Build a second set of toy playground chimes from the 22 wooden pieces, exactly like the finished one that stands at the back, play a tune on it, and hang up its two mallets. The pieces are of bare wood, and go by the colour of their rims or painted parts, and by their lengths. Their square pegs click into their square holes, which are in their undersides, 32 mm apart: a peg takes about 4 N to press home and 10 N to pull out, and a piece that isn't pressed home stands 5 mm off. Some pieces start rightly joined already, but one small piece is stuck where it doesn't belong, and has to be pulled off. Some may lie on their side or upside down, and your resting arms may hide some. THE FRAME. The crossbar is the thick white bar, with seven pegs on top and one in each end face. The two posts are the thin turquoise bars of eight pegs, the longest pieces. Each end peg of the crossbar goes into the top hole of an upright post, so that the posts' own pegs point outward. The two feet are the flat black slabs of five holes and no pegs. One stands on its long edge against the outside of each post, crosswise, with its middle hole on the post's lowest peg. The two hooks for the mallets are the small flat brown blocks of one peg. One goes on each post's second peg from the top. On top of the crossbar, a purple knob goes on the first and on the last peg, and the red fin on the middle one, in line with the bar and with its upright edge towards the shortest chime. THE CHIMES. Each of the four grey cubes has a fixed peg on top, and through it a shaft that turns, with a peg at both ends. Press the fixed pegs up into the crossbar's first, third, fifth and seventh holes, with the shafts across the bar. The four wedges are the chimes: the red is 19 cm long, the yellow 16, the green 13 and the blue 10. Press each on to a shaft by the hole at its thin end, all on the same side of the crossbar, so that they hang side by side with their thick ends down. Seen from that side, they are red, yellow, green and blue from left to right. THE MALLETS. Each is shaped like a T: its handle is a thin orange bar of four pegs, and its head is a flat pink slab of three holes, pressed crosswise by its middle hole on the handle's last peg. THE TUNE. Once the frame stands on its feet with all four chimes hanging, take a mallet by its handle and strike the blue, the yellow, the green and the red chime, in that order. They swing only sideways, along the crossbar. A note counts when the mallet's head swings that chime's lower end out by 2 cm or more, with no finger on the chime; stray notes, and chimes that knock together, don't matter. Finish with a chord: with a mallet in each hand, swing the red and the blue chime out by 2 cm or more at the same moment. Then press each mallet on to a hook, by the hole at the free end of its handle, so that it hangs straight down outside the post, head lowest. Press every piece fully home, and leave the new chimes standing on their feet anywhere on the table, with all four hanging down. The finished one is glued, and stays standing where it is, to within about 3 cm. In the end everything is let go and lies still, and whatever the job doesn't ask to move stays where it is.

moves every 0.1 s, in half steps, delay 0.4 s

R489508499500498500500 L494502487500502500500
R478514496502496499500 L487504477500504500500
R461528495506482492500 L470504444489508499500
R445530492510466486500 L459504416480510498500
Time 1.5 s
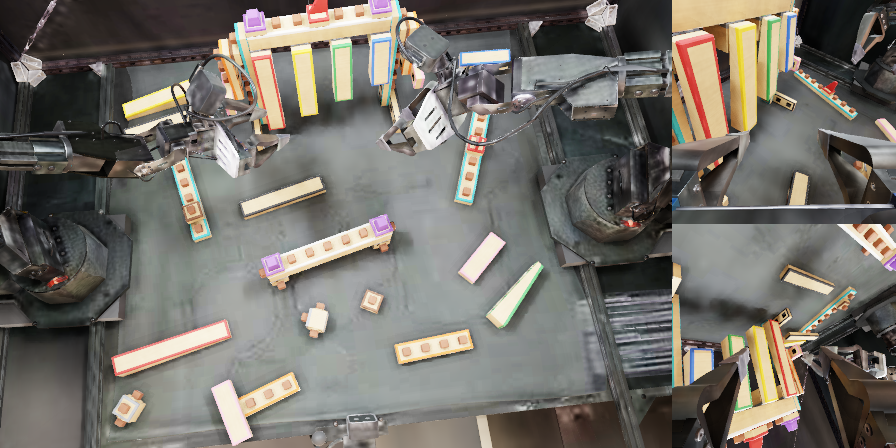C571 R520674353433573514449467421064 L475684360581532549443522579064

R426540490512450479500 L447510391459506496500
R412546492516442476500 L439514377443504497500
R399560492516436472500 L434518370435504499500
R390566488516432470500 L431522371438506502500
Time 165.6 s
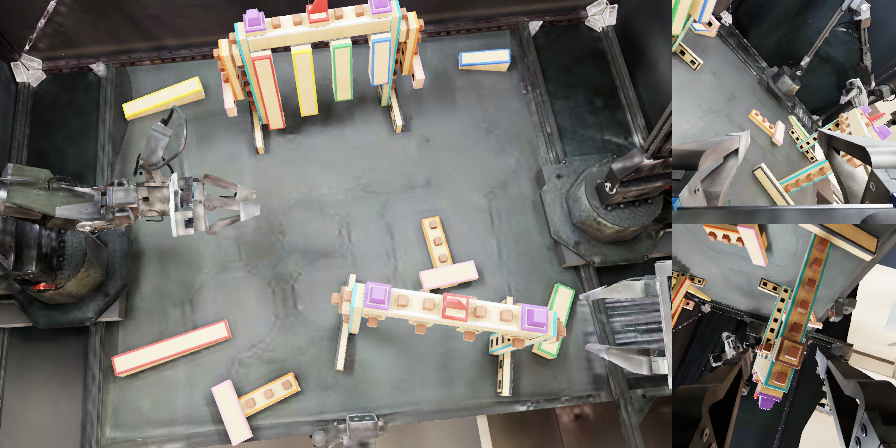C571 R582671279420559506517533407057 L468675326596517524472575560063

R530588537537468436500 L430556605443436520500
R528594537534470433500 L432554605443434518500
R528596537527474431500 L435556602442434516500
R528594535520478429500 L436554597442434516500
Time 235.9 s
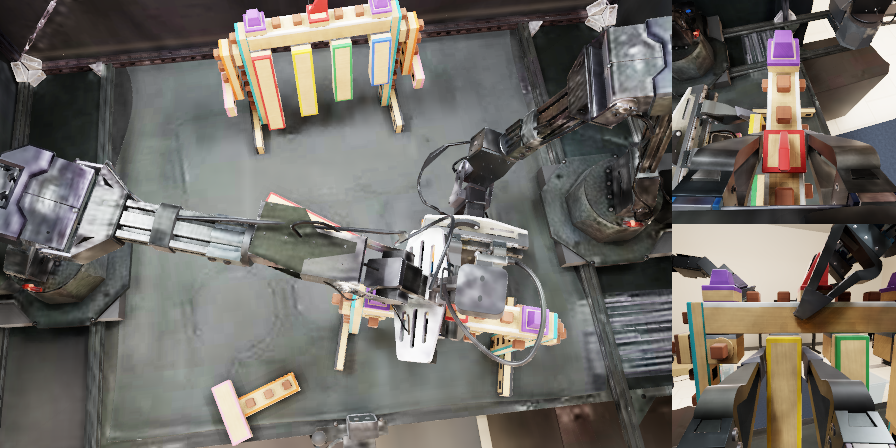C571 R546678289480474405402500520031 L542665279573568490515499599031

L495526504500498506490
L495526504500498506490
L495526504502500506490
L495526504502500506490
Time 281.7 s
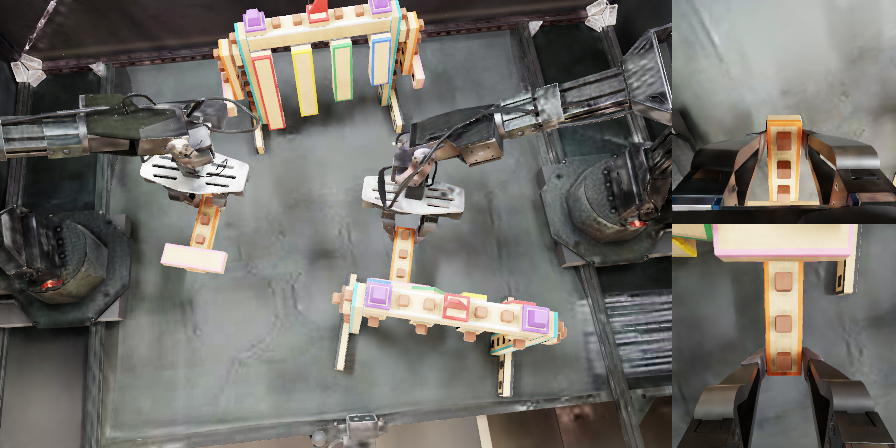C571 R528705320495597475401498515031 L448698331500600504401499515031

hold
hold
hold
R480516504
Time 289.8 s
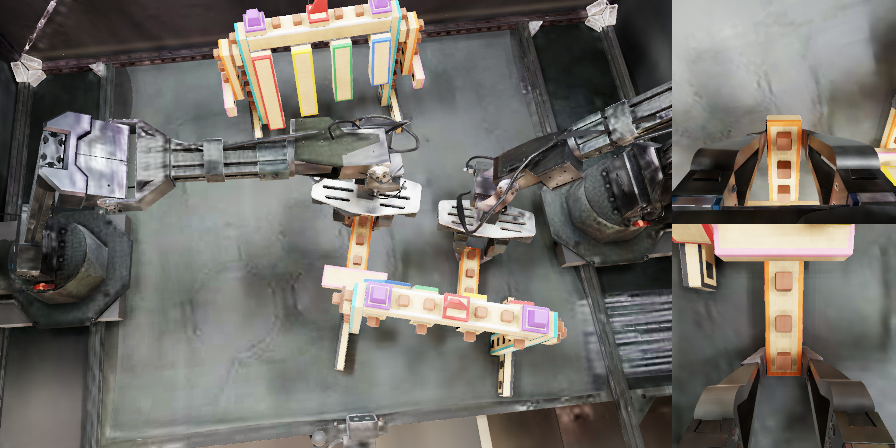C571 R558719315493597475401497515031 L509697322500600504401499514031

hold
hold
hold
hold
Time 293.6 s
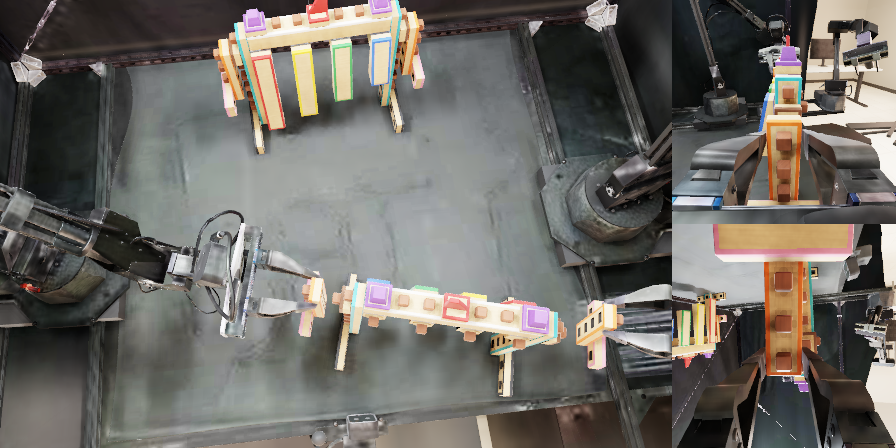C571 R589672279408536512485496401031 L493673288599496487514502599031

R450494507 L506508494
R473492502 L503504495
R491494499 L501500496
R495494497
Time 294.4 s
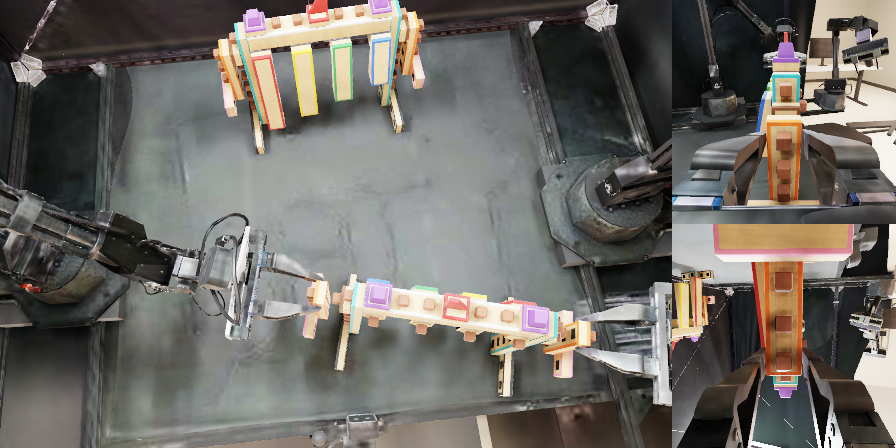C571 R581674275405527513487500401031 L494674287599497486514501599031

hold
hold
hold
hold
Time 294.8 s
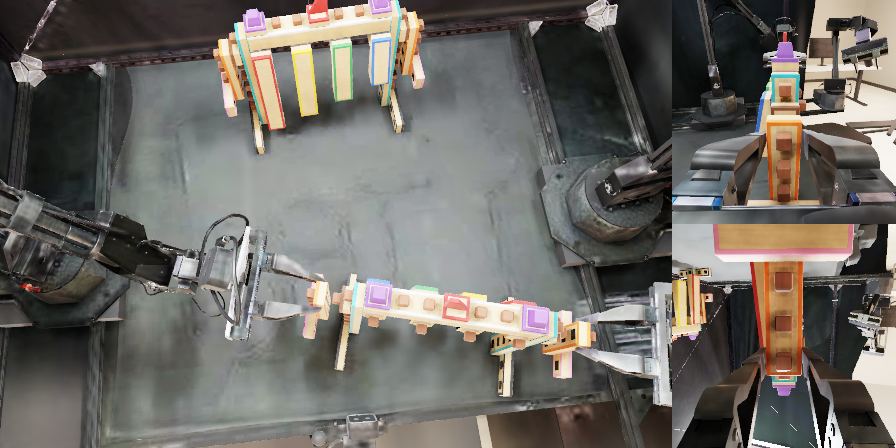C571 R580673275404526512487500401031 L494674287599497486514501599031

R496498499 L504500501
R490500501 L509500501
R487500500 L509500501
R490500501 L509502503
R496500499 L508500504
R497502499 L504502505
L502500506
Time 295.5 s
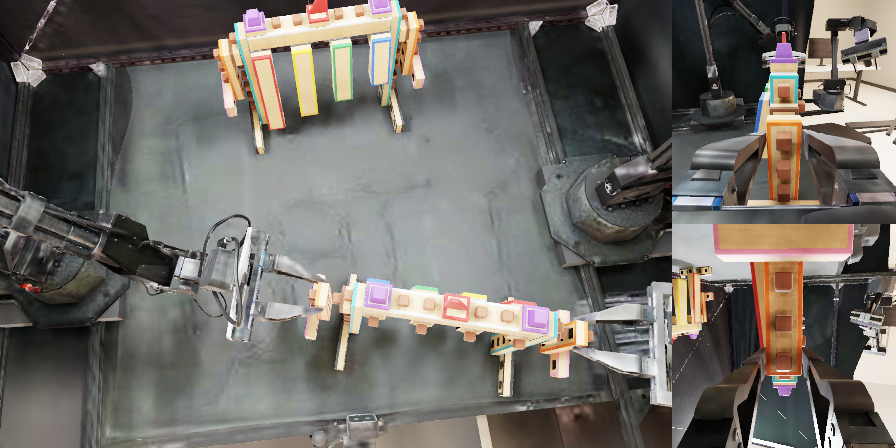C571 R579673275404526513487500401031 L495674286599497485515501599031

L502500506
L502500506
L502500506
L502500506
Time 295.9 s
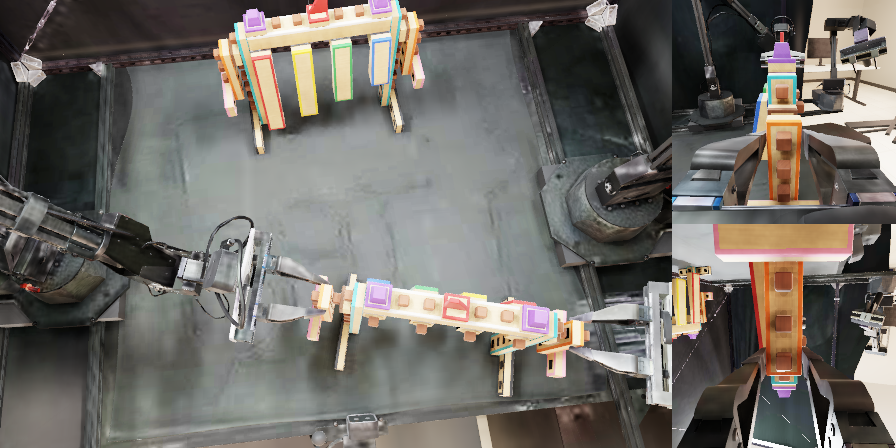C571 R578673275404526513487500401031 L495674286599497485515500599031

L502500506
L502500506
R498500501 L503500503
R496500501 L504500501
R494500502 L506500500
R492500502 L508500498
R492500500 L510498499
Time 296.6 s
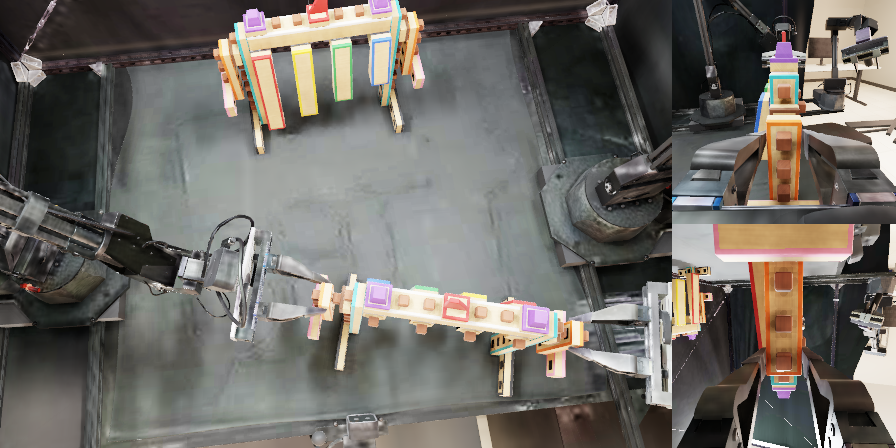C571 R578673275404526513487500401031 L496674287599497486515500599031

R492500502 L506498500
R496500501
hold
hold
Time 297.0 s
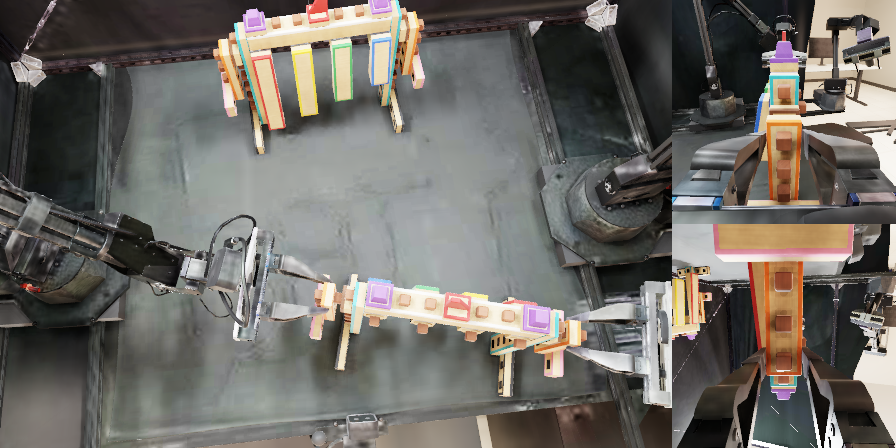C571 R577673275404526513487500401031 L497674286599497486514501599031

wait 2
R490500503500502500490 L508500500
R481500508 L516498497
R480500510501506502490 L512498498
R481498512501508502490 L509496501
R481498512501508502490 L505494503
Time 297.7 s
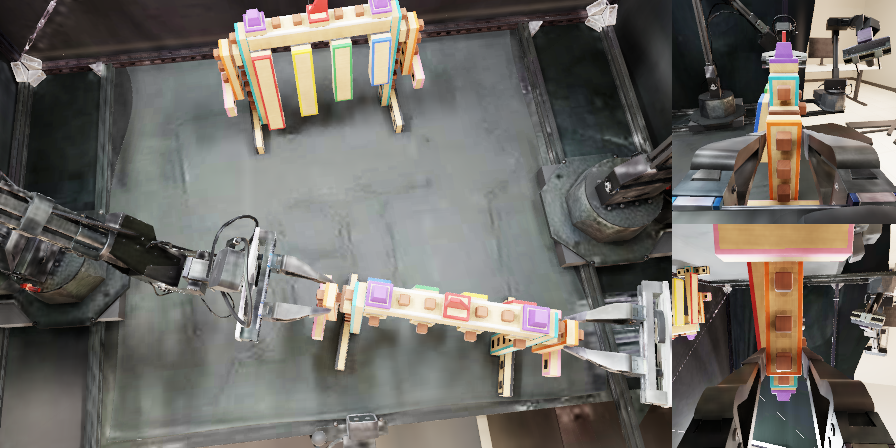C571 R576673275404526512487500401031 L497674286599497486515501599031

R479498515501508502490 L505494503499498498490
R481498514501508502490 L505494503
R481498514501508502490 L505494503
R481498514501508502490 L504494501
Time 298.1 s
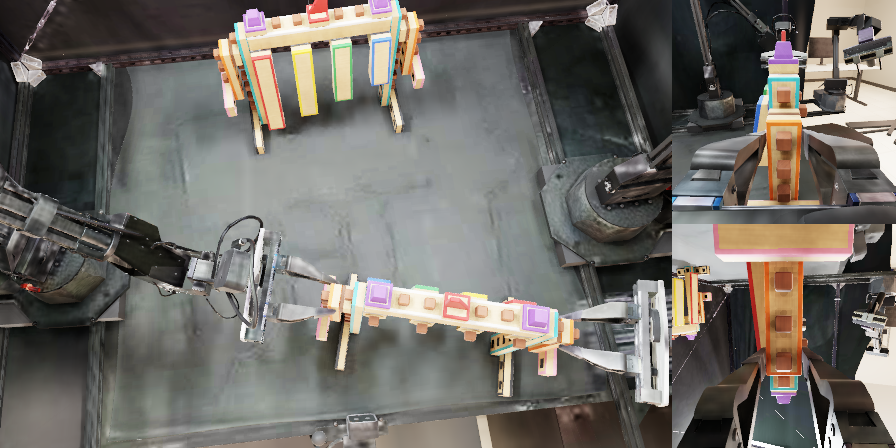C571 R575673276404526513487500401031 L499674286599497485515501599031

R481498512501508502490 L505494503
R486498510501506502490 L504496501
R492498507500504500490 L503500501
R495500504 L502498499
R498500501500500500490 L500500500500500500490
R504500499
R505502496500498500490 L500502500
R505502496 L498504501
R507502496
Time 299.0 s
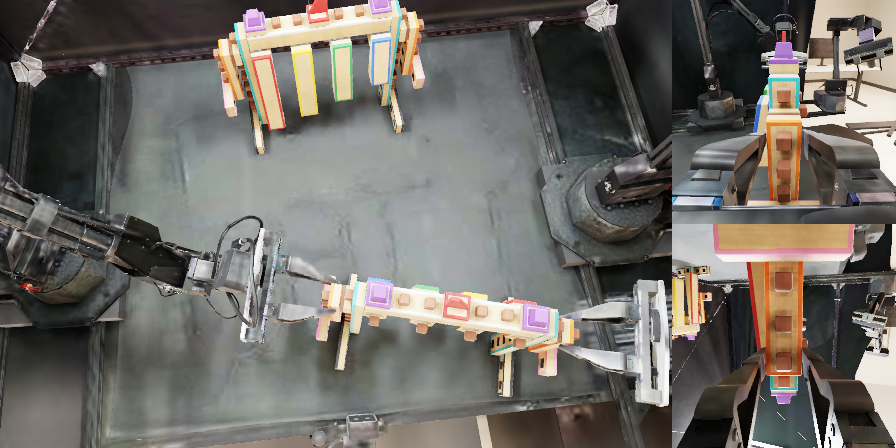C571 R575673276404526513487500401031 L499674286599497486514501599031

R507500496
R507502496 L497504499
R505500494 L497504499
R506502494 L497504499
R507502496
R507502496 L497504499
R506500494
R505500496
R505500496
R505500496
R501500497 L500502500
R500500500 L500500500
R500500500500500500533 L502500499500500500534
R498500501500500500533 L502498499500500500534
R498500501500500500528 L503498501500500500529
R495500504500502500508 L501496497499500498509
R505498503 L484496501
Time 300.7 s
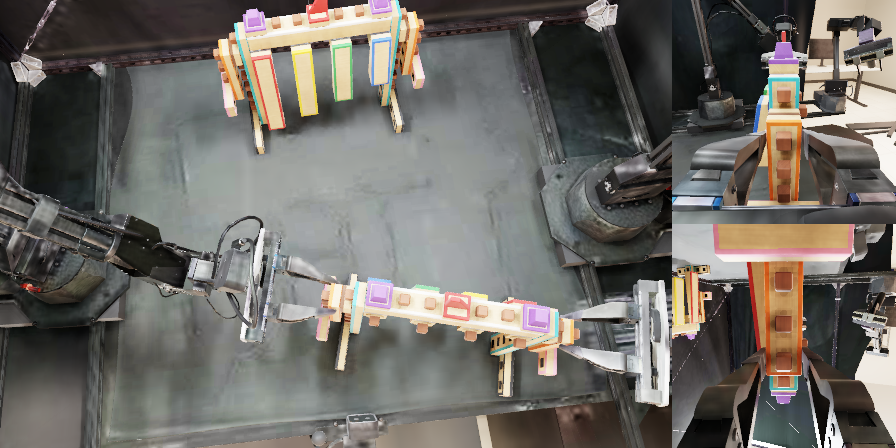C571 R575673276404526513487500401033 L499674286599496486514501599033

R516494499 L464498507
R541486496 L446490508
R556480491 L435484507
R553454490 L444450503
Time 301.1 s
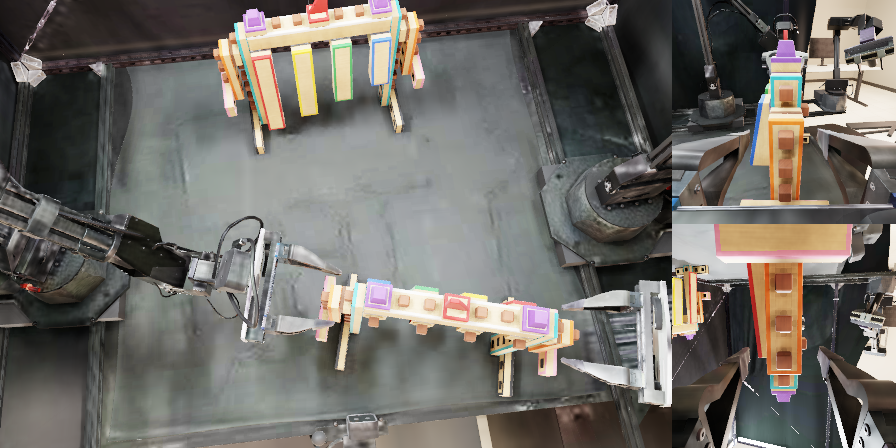C571 R576673275404526512487500401063 L499674286599497486514501599063

R543432491 L456424499502502499500
R524420495 L472426496
R513418496 L481446493
R503446497 L492470496
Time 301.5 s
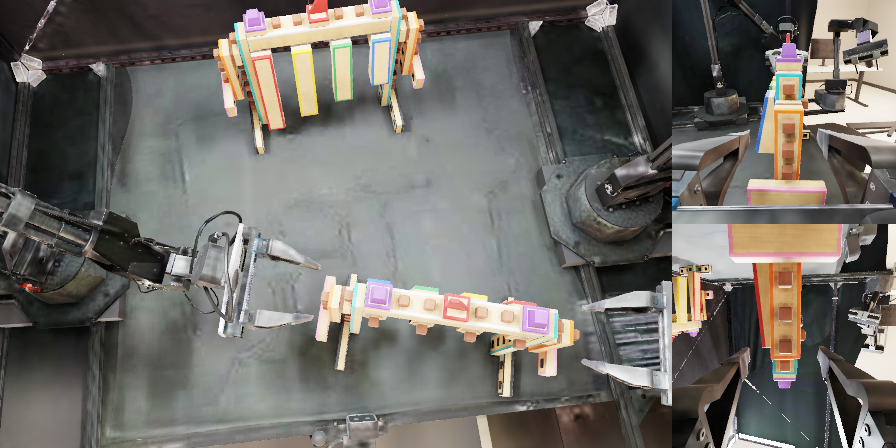C571 R583671274404526512488501401063 L491672288599496487513502599063

R500472500 L499480496
R496488501 L503486495
R496492499 L503486495
R496492499 L503486495
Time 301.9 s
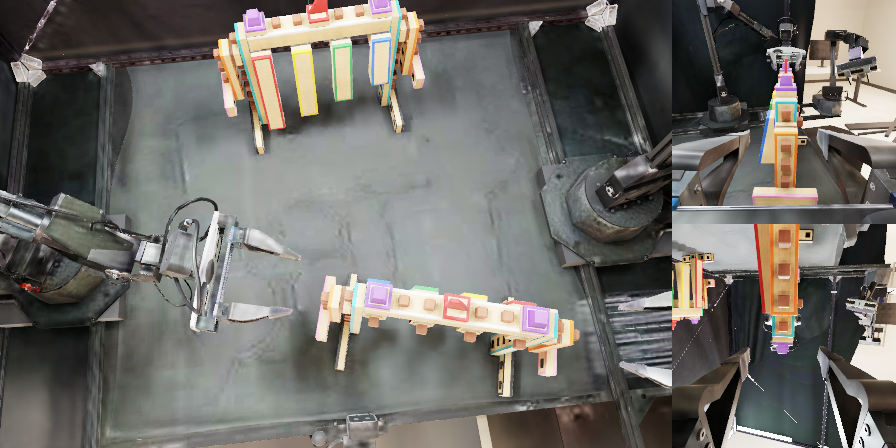C571 R588659273404526513487502401063 L486663289599497486514501599063

R496492499 L505486494
R496494499 L505490494
R496496501 L501496496
R496498501
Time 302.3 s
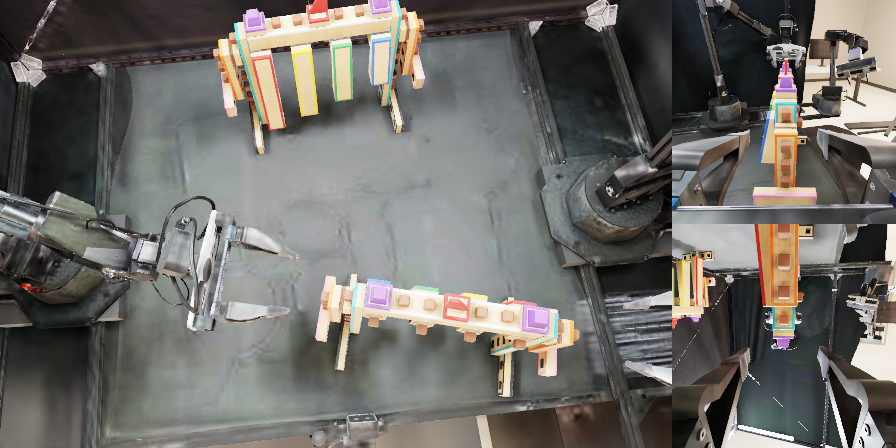C571 R588658273404526513487501401063 L485662289599498486514501599063

hold
hold
hold
hold
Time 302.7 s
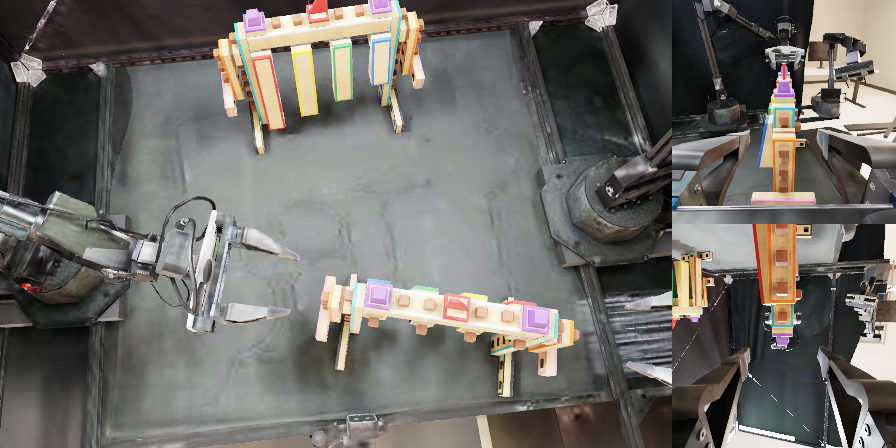C571 R588657273404526512487500401063 L485661288599497486514501599063

hold
hold
hold
hold
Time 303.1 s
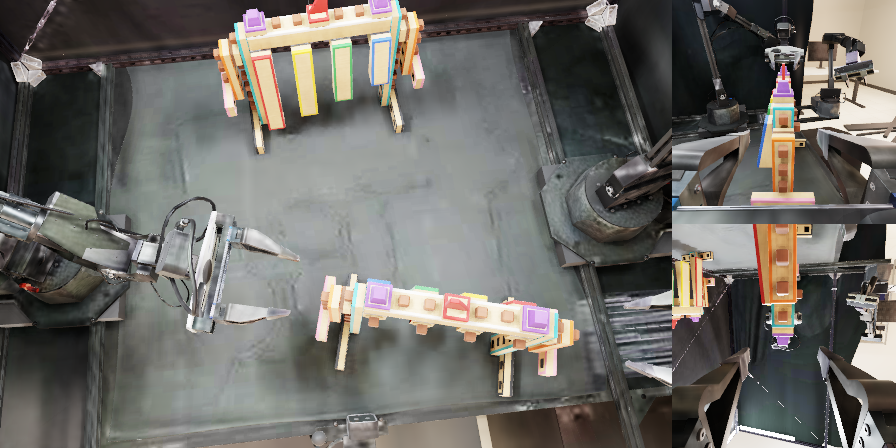C571 R588657273404526513487500401063 L485661288599497486514501599063

hold
hold
hold
hold
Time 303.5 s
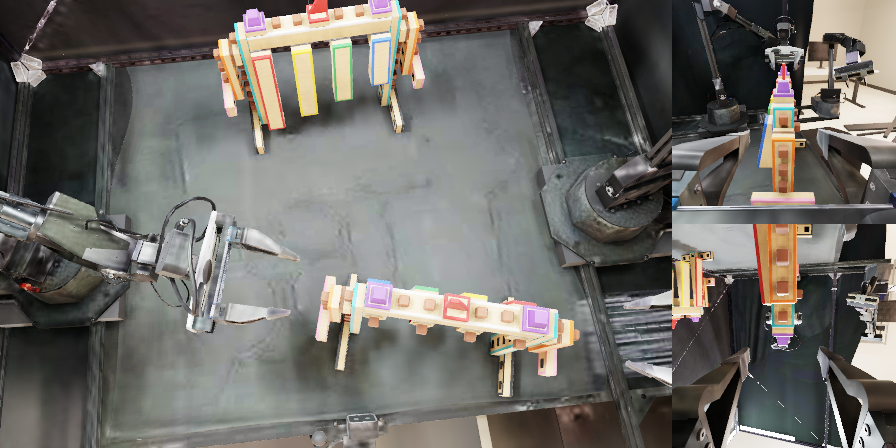C571 R588657273404526513487500401063 L485661288599497486514501599063

hold
hold
hold
hold
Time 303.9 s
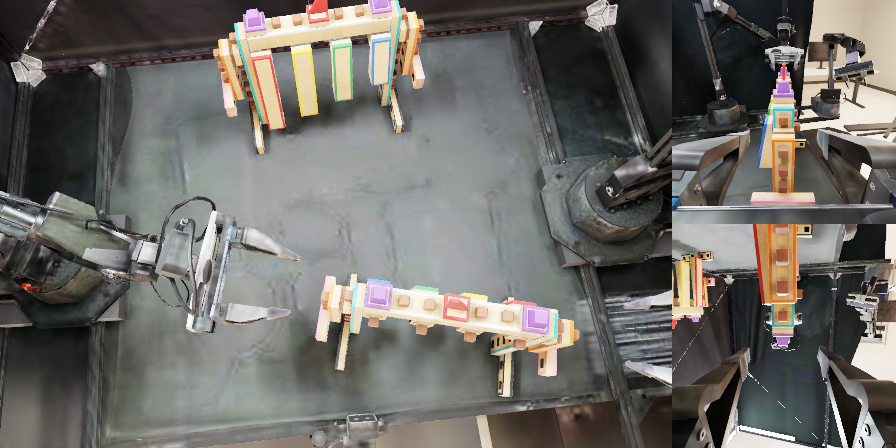C571 R588657273404526513487500401063 L485660288599496486514501599063

done
